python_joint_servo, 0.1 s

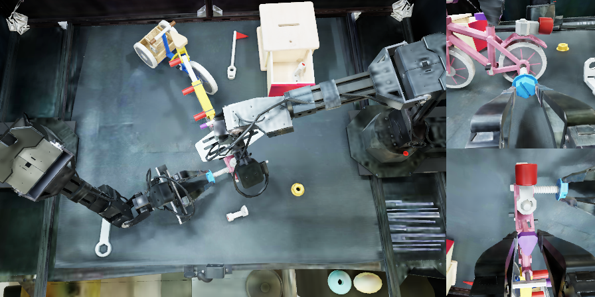R joints 7 14 0 -4 73 -105, -36 -39 124, 6 3 -100, -40 92 0, 23. L joints -36 37 37 -62 -78 20, -92 17 42, 40 -91 -8, -92 -39 -8, 24. Camera -290 -27 914, 30 0 -95, -3 -100 -1
right.servo_j([0.115, 0.251, 0.006, -0.069, 1.277, -1.824])
right.gripper.move(0.023)
left.servo_j([-0.621, 0.643, 0.639, -1.080, -1.362, 0.344])
left.gripper.move(0.024)

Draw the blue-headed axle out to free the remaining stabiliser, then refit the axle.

right.servo_j([0.117, 0.248, 0.011, -0.067, 1.261, -1.820])
right.gripper.move(0.000)
left.servo_j([-0.590, 0.647, 0.618, -1.056, -1.352, 0.352])
left.gripper.move(0.000)
